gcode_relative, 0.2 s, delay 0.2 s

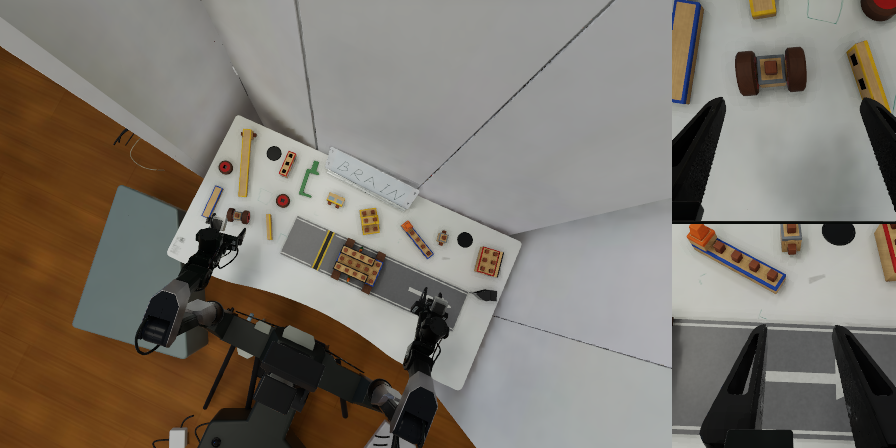R 373 -334 170, 82 2 -58, 4 -100 1, 46. L 297 372 142, 65 9 -75, 17 -99 2, 91. Camera 330 -4 1430, 10 4 -99, 41 -91 0

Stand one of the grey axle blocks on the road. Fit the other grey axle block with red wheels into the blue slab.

T1 G91 G1 X27.0 Y0.3 Z-11.5 A-0.1 B1.1 C1.2 S46.0
T2 G91 G1 X10.1 Y8.0 Z-17.3 A-0.8 B3.4 C1.9 S90.2
